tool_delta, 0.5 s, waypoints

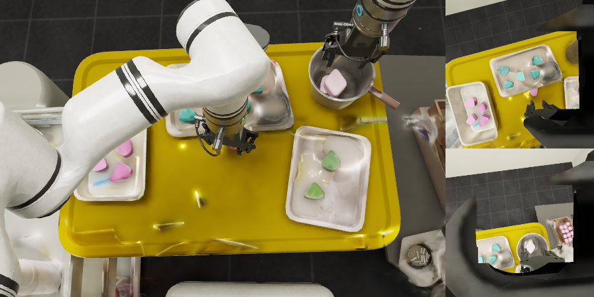R 166 595 314, -1 99 10, 100 2 -9, 44. L -26 647 186, 0 100 -1, 97 0 -23, 29. Camera 700, -6 96 27, 100 6 0

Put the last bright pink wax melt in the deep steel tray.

R500500500500500500499 L522497515500501474513
